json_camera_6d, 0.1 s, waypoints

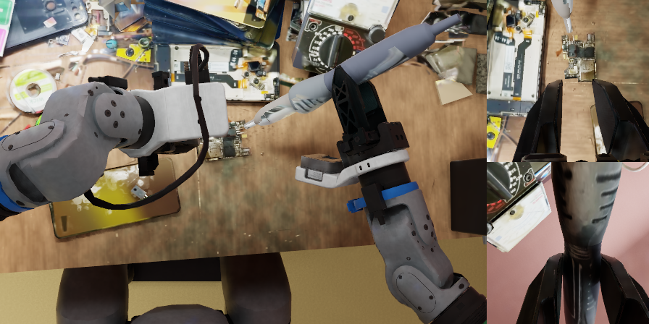R 112 -90 583, -29 -94 16, -65 7 -75, 26. L -57 -37 604, 44 -1 90, 11 99 -5, 23. Camera 697, 14 -6 -99
{"right": {"position": [0.112, -0.090, 0.583], "rotation": [-0.701, 0.321, 0.636, -0.652, 0.073, -0.755], "gripper": 0.026}, "left": {"position": [-0.057, -0.037, 0.604], "rotation": [0.891, -0.118, -0.439, 0.108, 0.993, -0.047], "gripper": 0.023}}

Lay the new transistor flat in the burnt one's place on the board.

{"right": {"position": [0.129, -0.096, 0.570], "rotation": [-0.701, 0.321, 0.637, -0.652, 0.073, -0.755], "gripper": 0.000}, "left": {"position": [-0.057, -0.037, 0.605], "rotation": [0.894, -0.111, -0.433, 0.100, 0.994, -0.049], "gripper": 0.023}}
